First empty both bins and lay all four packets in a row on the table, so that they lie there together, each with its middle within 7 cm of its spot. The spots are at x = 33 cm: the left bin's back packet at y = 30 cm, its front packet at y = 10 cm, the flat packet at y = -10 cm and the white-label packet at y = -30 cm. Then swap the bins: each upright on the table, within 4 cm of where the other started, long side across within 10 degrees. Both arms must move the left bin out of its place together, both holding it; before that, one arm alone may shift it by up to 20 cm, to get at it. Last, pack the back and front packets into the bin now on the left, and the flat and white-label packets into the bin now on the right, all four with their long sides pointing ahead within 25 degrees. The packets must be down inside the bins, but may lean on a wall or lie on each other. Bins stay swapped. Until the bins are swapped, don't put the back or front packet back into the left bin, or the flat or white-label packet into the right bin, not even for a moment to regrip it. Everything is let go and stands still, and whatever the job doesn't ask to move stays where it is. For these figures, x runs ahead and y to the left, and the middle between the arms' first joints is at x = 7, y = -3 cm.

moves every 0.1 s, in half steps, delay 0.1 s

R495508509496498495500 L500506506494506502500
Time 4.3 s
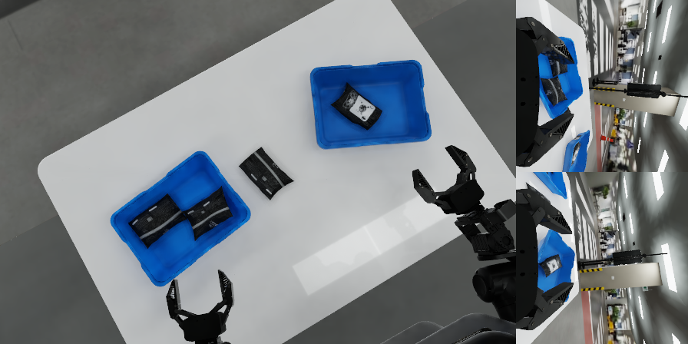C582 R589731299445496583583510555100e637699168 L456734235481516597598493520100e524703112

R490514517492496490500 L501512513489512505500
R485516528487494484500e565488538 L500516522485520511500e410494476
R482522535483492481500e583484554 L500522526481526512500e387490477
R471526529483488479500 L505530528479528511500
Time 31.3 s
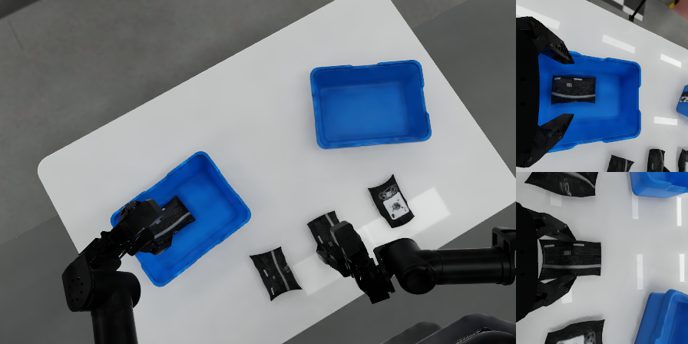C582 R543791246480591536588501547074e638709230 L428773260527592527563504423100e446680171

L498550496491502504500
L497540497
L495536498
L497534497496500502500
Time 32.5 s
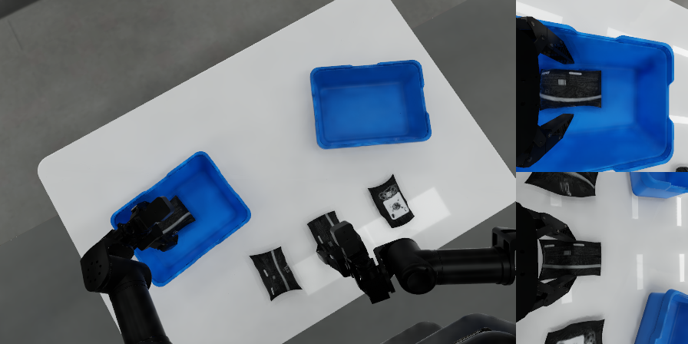C582 R543791246480591536588501547074e638709230 L428791259525595520562500421100e457686189

L497504499
hold
hold
hold
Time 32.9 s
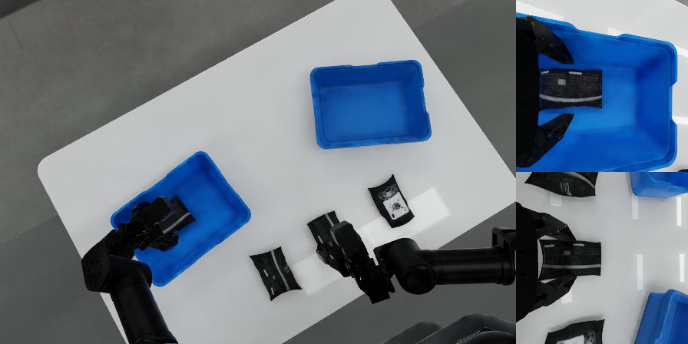C582 R543791246480591536588501547074e638709230 L428792259525595520562500422100e459686192

hold
L497500499500498500460
L497500499500498500460
L500500500502500499460e506500510
L502502499501500497460e509500511
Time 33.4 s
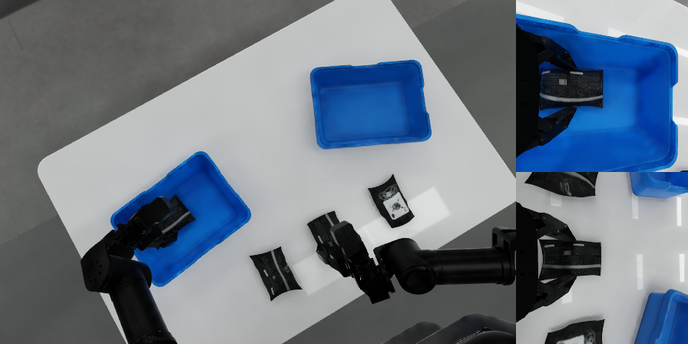C582 R543791246480591536588501547074e638709230 L427791260525595521562501422079e459686192

L503504497499500498460e510500513
L501504497498500501460
L501504497498500501460
L501482497
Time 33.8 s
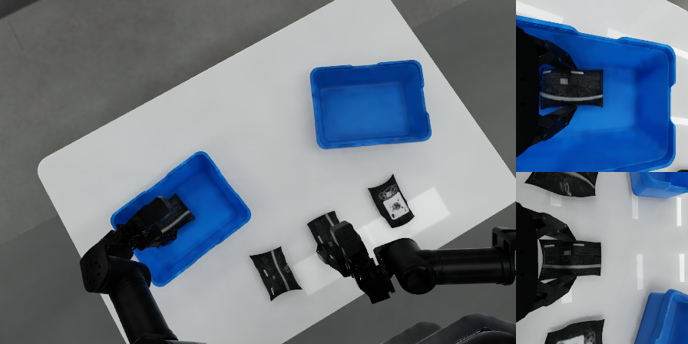C582 R543791246480591536588501547074e638709230 L427791260525594521563501422076e459686192

L503478497
L504456500
L509420507
L502390506
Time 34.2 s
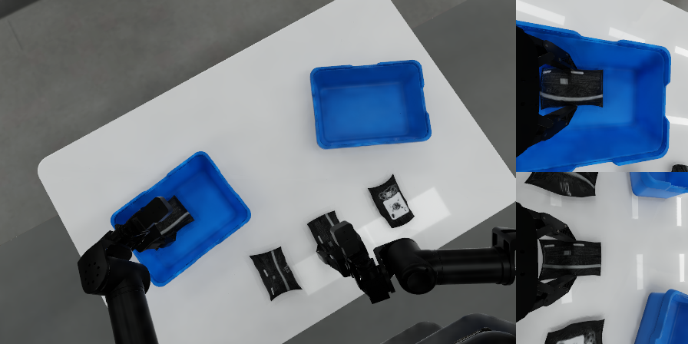C582 R543791246480591536588501547074e638709230 L427785258525595519563499422076e452684180

L513396490506486500490
L525412477508474499490
L531450455504470498490
L534474456506466498490e494492418
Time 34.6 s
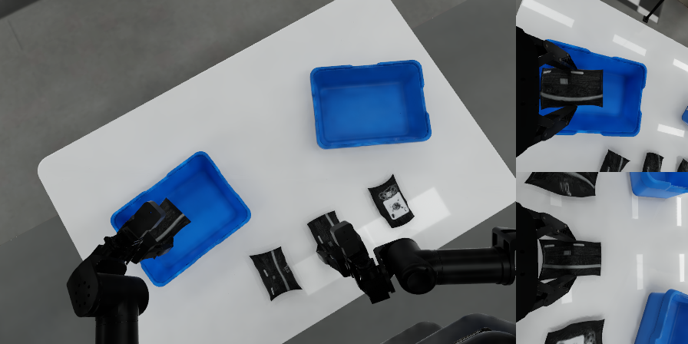C582 R543791246480591536588501547074e638709230 L429767253521594525574501433076e443676162

L532490452506466498490e500498426
L530494453504466500490
L528494452504464500490
L528496454506464498490
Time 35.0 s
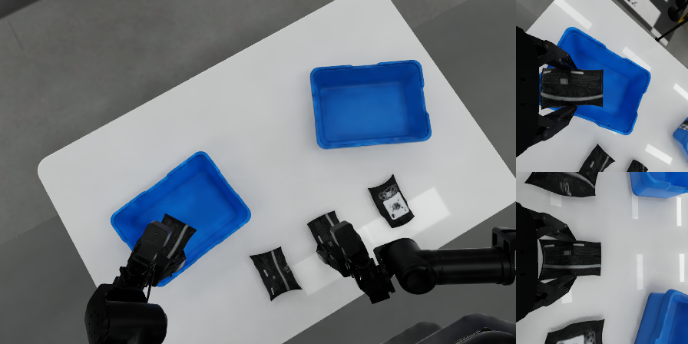C582 R543791246480591536588501547074e638709230 L435765243513594532589503455076e442674146

L523498451504464498490
L522496454504464500490
L521496452504464500490
L521498450506464500490
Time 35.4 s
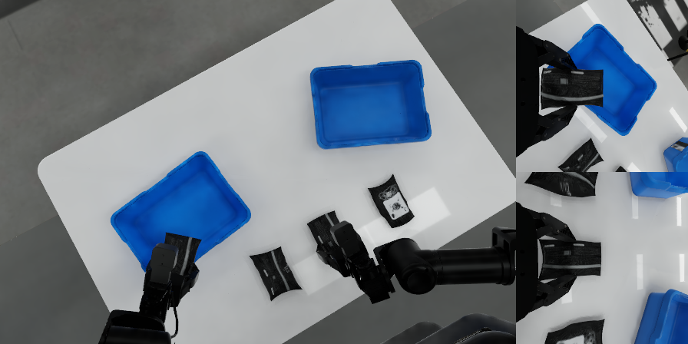C582 R543791246480591536588501547074e638709230 L441764232503593537598504482076e442669136

L520498453506462500490
L518500449504462498490e497448471
L521500450504462498490
L520502449504462500490
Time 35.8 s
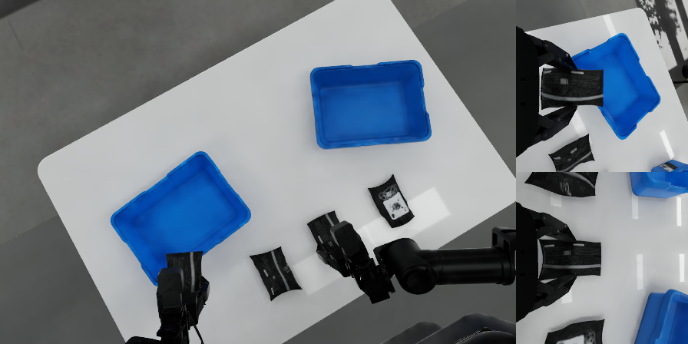C582 R543791246480591536588501547074e638709230 L446764221493591540599504509076e442658128

L522510443502462499490
L526520437499462498490
L522536443499468498490
L520548449500474496490
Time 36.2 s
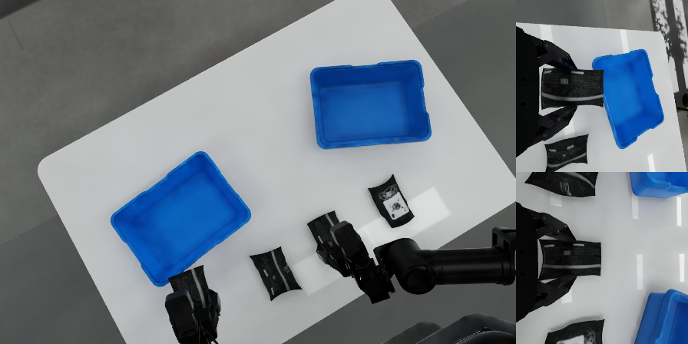C582 R543791246480591536588501547074e638709230 L452766210482591538593503535076e440649128

L516546459500478496490
L505556470497486497490
L498560484497494497490
L493554488
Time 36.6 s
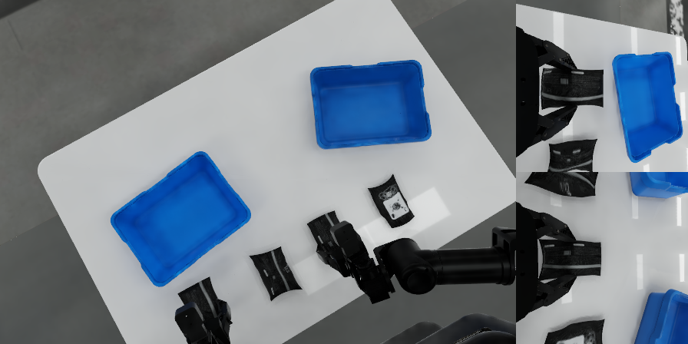C582 R543791246480591536588501547074e638709230 L457776202482592535589501545076e443657125

L490540491
L491528495500496500490
L490526498
L486524503
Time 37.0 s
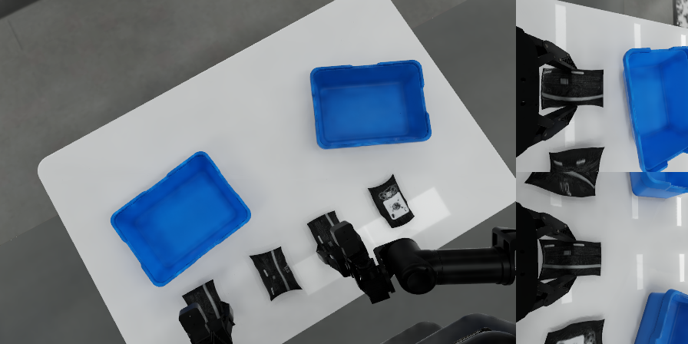C582 R543791246480591536588501547074e638709230 L458784200483593533589500545076e446664123

L486522503
L486518503
L488516503
L488516503
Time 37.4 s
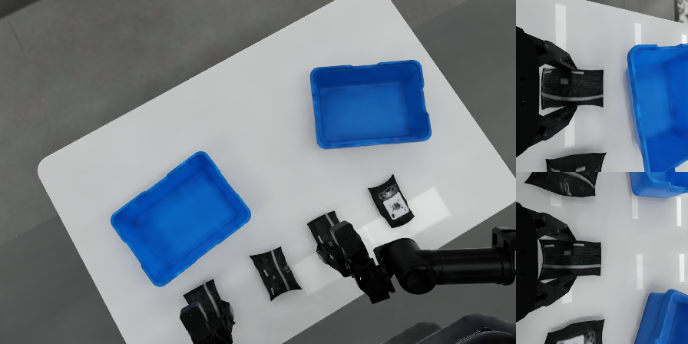C582 R543791246480591536588501547074e638709230 L458788200483593533589500545076e448668122

L488516503
L486512503
L486506503
L487504505
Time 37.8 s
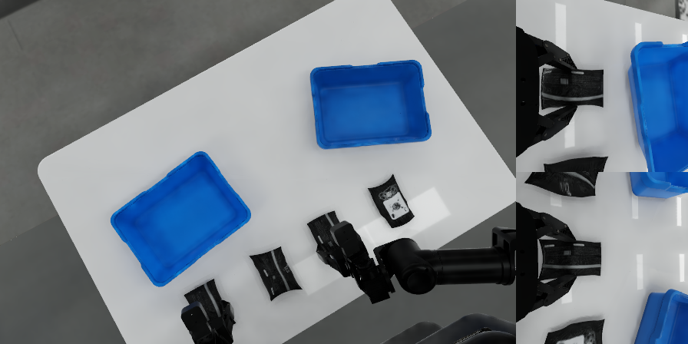C582 R543791246480591536588501547074e638709230 L458790200483593533589500546076e449670121

L489502505
L489502505
L488502503
L488502503
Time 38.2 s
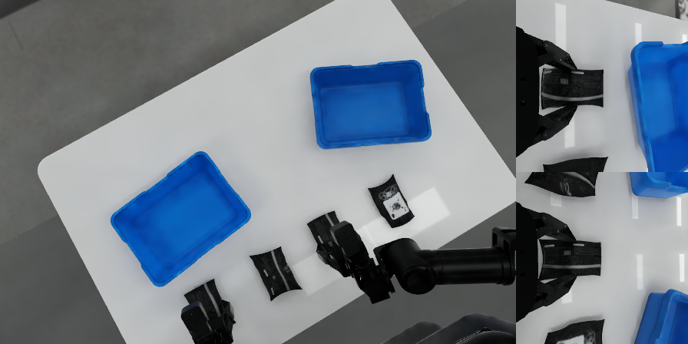C582 R543791246480591536588501547074e638709230 L457790200483593533589500546076e449671121

L491500504
L495500504
hold
hold
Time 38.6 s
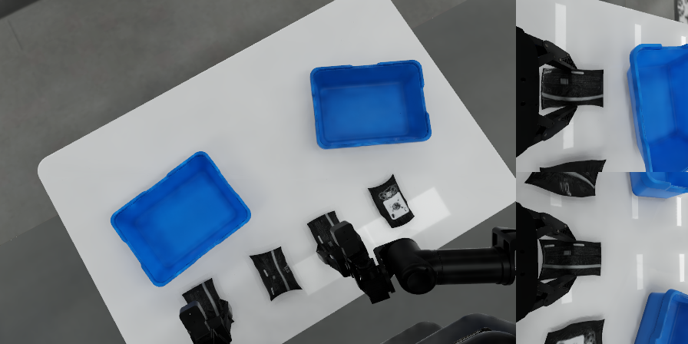C582 R543791246480591536588501547074e638709230 L456791200482592534589500546076e449671121

hold
R500500500499500498526 L500498500499500498525
R500500500499500498526 L500498500499500498525
R496498502500500500523 L497496499500500500522
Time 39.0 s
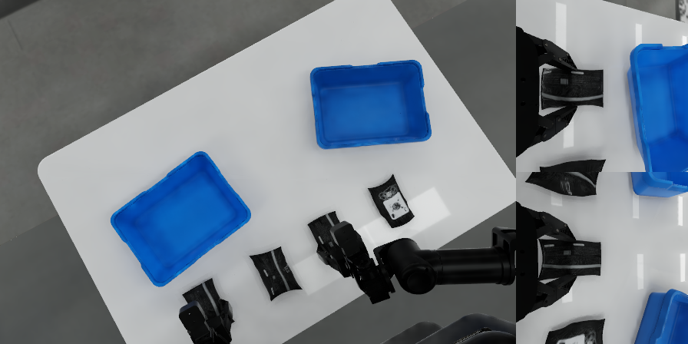C582 R544791246480591536588501547081e638709230 L456790200483593534588500547082e449671121

R498498501500500500512 L499496498500500500512
R494476511501500502500 L499488503
R488454522 L498480510
R484438530504500505500 L495472513501500502500
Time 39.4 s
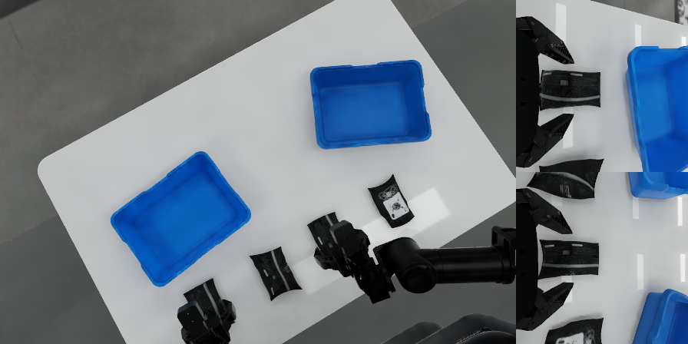C582 R543788247480591536588501547100e638709230 L456789201482592534588500547100e448669122

R483434533505500507500e504496509 L493468516
R486434529 L495466515503502501500
R491456519 L498476510
R500458530502502506500 L499478507
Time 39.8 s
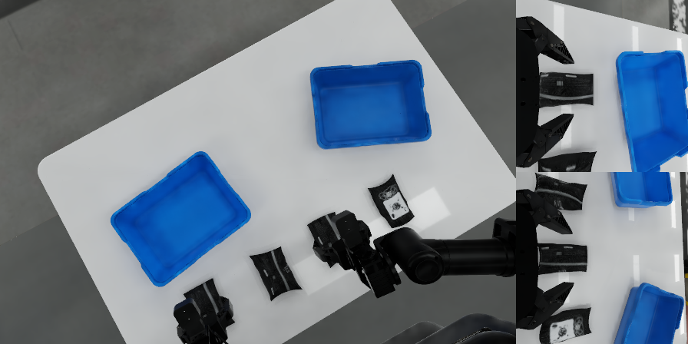C582 R540776253477590538588503547099e638707233 L454783204481592535589501546100e446665123

R510454541503504507500 L498472510500500500500
R513446553505504507500 L493464516
R507466532 L498478512
R523484536502504506500 L496480510503500501500
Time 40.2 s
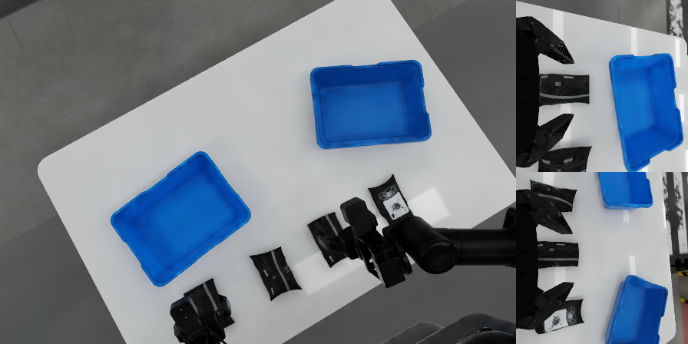C582 R542767261475588540589506545099e642704237 L453777206480591536589501546100e444661124

R542496543500508506500 L494474511
R554496553500510506500 L491468515503500501500
R535498531500506504500 L495478513
R538500534501506502500e532476498 L492482512502498499500
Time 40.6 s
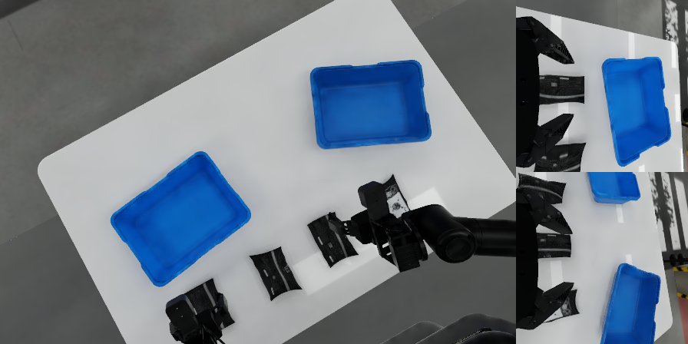C582 R549765270472587542591510540099e650698239 L451772209479590537588501547100e443657126

R543500541498508505500 L486480514504498498500
R554500553500510506500 L481474521506498498500
R538502534502506504500 L489482511
R539504532499506503500 L485486515506498498500
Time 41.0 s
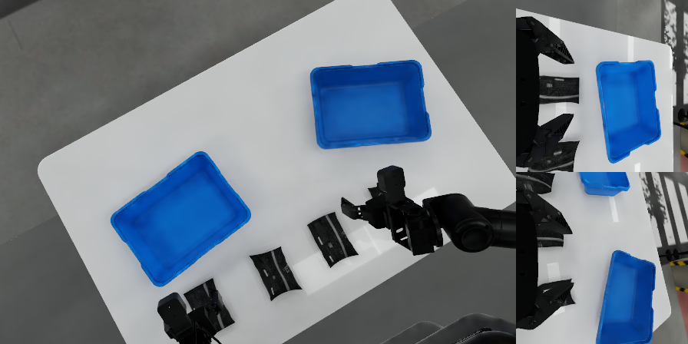C582 R557765278470585543592514536099e658691240 L448768211479590539588499548100e441653127

R545502542498508505500 L479488517507498495500
R558502556502510504500 L470490517507496495500
R540504533501506502500 L477492512506496498500
R540504533499506503500 L477496512506496498500
